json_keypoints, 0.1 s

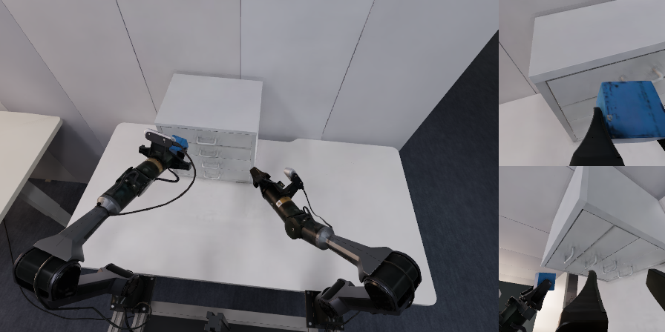R 328 -68 292, 82 53 -24, 6 -49 -87, 59. L 387 206 329, 87 -19 -46, -26 -96 -10, 49. Camera -133 -50 1034, 56 2 -83, 7 -100 2
{"right": {"points": [230.1, -130.7, 321.3, 325.8, -48.4, 326.6, 330.4, -86.9, 258.2]}, "left": {"points": [282.6, 228.6, 384.5, 377.8, 173.0, 325.8, 395.8, 239.3, 332.8]}}

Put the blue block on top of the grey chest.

{"right": {"points": [235.0, -120.8, 322.8, 331.4, -39.6, 329.2, 334.5, -75.5, 259.8]}, "left": {"points": [275.6, 227.4, 403.7, 377.3, 195.7, 347.0, 383.2, 220.5, 349.5]}}
